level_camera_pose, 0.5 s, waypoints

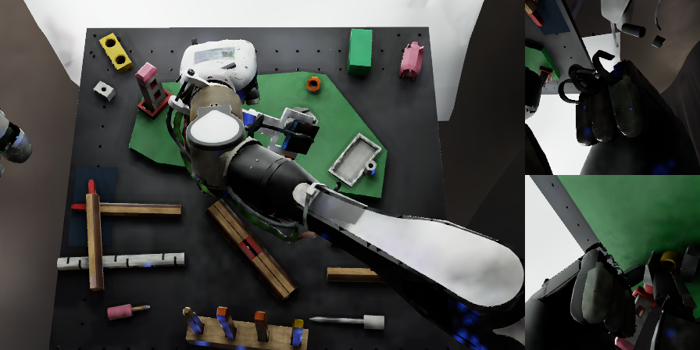R -98 828 418, -59 81 5, -12 -2 -99, 10, tips 41 88 63, 42 52 68, 23 74 2, 36 73 -13, 47 71 -29. L -308 725 335, 77 64 1, -54 65 53, 30, tips 35 -99 76, 32 -42 79, 25 -73 17, 41 -70 5, 56 -67 -8. Camera 854, -3 93 37, 100 3 0
R476707355441581505488498401010t500500500i500500500m500500500r500500500l500500500 L423681334577564501446565553030t500500500i500500500m500500500r500500500l500500500

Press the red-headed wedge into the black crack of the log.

R476702354442581505488498401002 L423681334577564502445565553035t500501500i500499500
